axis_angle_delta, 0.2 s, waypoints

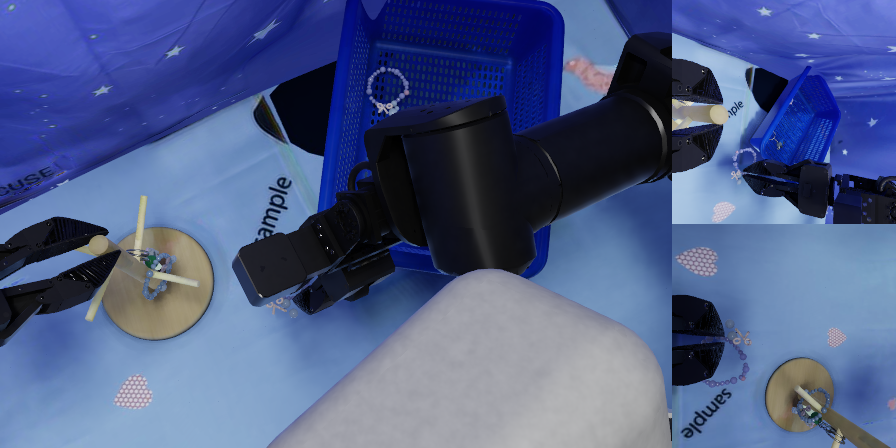R 267 19 136, -1 41 -91, 100 1 0, 5. L 370 165 268, 11 -78 -62, -99 -14 0, 19. Camera 158 26 1012, 18 -9 -98, -44 -90 0

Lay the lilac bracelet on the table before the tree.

right position: -1.2 3.3 -0.1; rotation: -0.40 -0.50 -0.77 0.5; gripper: 0.0
left position: 0.0 0.1 0.1; rotation: 0.08 0.32 0.94 0.1; gripper: 0.0
